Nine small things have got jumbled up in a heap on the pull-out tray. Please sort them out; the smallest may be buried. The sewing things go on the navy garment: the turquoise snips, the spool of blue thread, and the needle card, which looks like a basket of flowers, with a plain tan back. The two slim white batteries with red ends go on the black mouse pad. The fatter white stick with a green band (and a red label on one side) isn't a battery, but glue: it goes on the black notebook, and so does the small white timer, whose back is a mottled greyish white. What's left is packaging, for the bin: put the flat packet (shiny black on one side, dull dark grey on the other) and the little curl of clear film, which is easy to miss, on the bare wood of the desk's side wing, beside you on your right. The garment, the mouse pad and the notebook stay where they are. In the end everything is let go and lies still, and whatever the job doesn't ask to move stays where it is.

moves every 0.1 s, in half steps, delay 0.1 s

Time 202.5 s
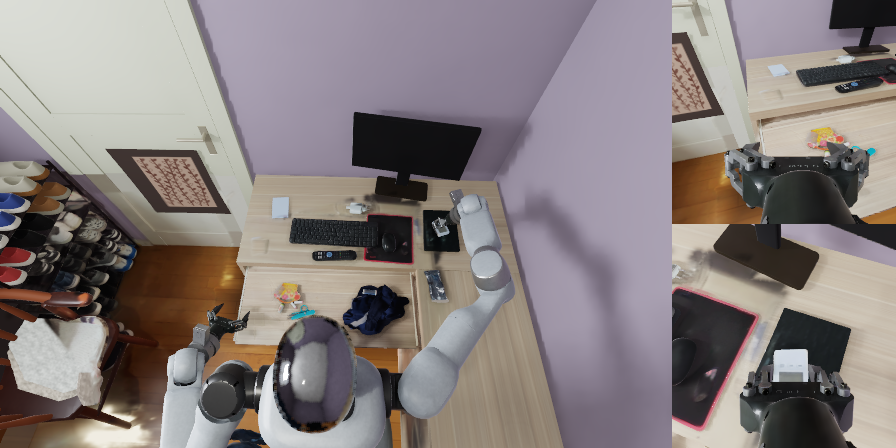C556 R608815457491593535597500525054e600713349 L405801364521557580596502473102e402756215

R536520517500514500490e467522527
R525510512500508498490e474508521
R520512508
R507516507
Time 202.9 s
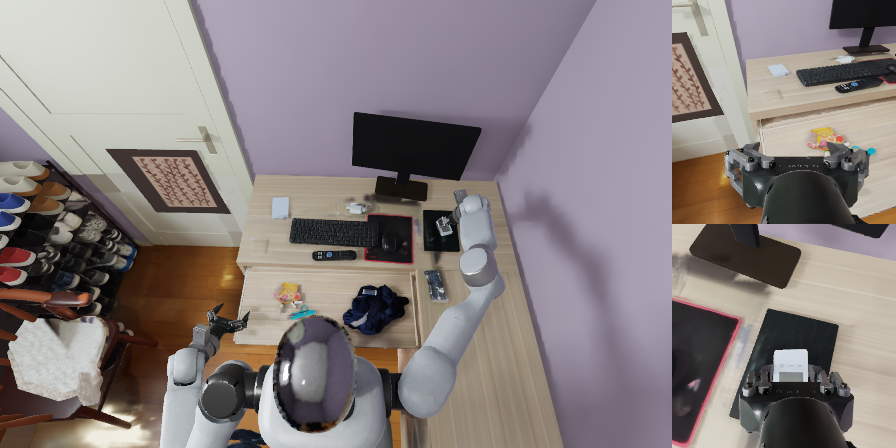C556 R612818459493593536598500519054e596716352 L405801364521557580596502473102e402756215

R505520503
R505516505500502500490
R503514506
R503512506
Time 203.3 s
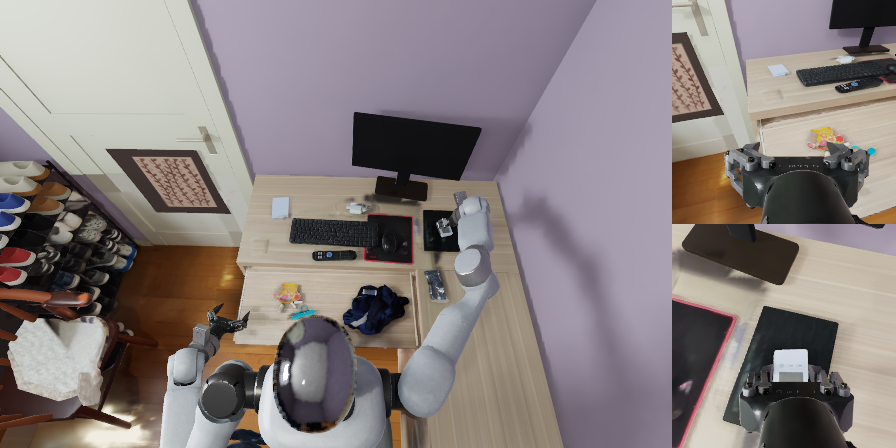C556 R613822460493593535598500518054e594720353 L405801364521557580596502473102e402756215

R503512506
R503510506
R503506504502502500516e491498506
R501500504502500500516e493492505
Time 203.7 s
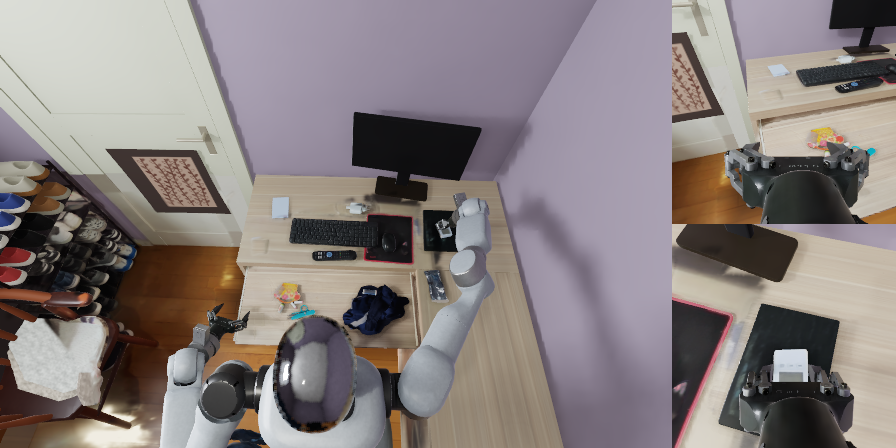C556 R614825460493593536599501517054e592722354 L405801364521557580596502473102e402756215

R504500499499498496514
R499496504500500498505
R499496504
R499496504
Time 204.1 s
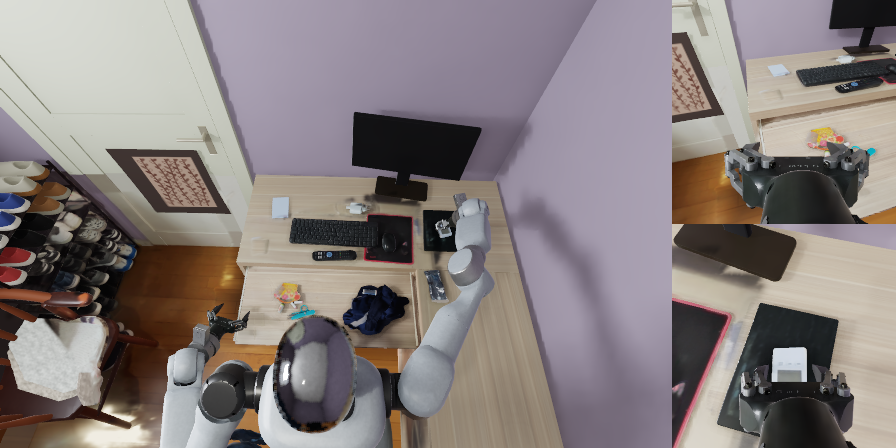C556 R614825460494593536599500517069e591721355 L405801364521557580596502473102e402756215

hold
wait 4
R495472497
R491444496
R473438487500492502471
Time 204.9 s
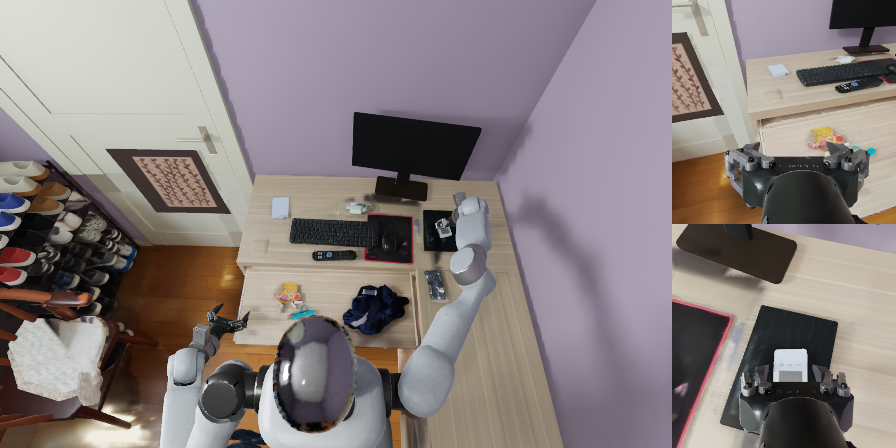C556 R613819460495593536599499517069e593716353 L405801364521557580596502473102e402756215

R454454474500484502471
R442478462500482500479
R435488460498480500494
R428500457498480502500e507448484
